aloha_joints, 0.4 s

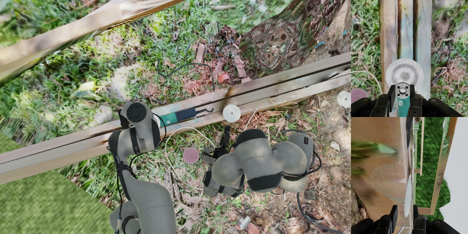R joints 59 33 29 -147 -63 79 92, 223 -164 111, 83 -55 -7, 6 -3 100, 28. L joints 15 -35 -32 -149 -20 117 -93, 355 219 276, 1 0 -100, 100 -2 1, 26. Camera 206 126 1507, 11 -3 -99, -28 -96 0
[0.256, -0.610, -0.566, -2.599, -0.356, 2.043, -1.621, 0.29, 1.026, 0.571, 0.502, -2.559, -1.106, 1.375, 1.603, 0.31]

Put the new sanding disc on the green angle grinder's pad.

[0.254, -0.600, -0.578, -2.587, -0.361, 2.040, -1.636, 0.00, 1.035, 0.604, 0.466, -2.554, -1.131, 1.357, 1.637, 0.32]
